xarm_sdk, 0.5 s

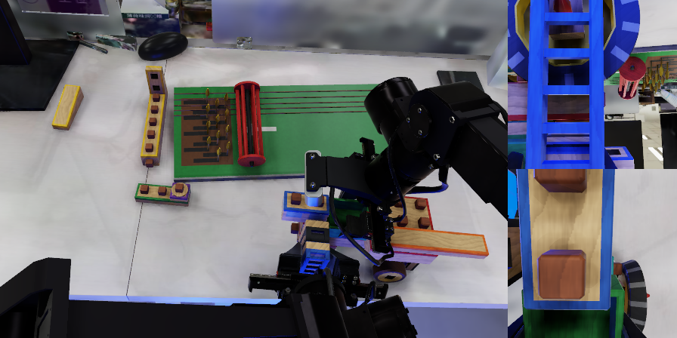R 313 -133 138, -1 29 -96, 100 0 -1, 52. L 260 -85 130, 87 2 -49, -1 100 3, 31. Camera -10 8 700, 57 0 -82, 7 -100 5
right.set_servo_cartesian([312.5, -133.2, 137.9, -179.3, -17.1, 90.0])
right.set_gripper_position(499)
left.set_servo_cartesian([260.2, -84.7, 130.3, 176.5, 60.4, 177.5])
left.set_gripper_position(300)

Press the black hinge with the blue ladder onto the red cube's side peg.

right.set_servo_cartesian([314.5, -135.0, 135.9, -179.6, -16.1, 90.3])
right.set_gripper_position(107)
left.set_servo_cartesian([265.3, -87.9, 129.4, 178.3, 59.9, 178.5])
left.set_gripper_position(0)
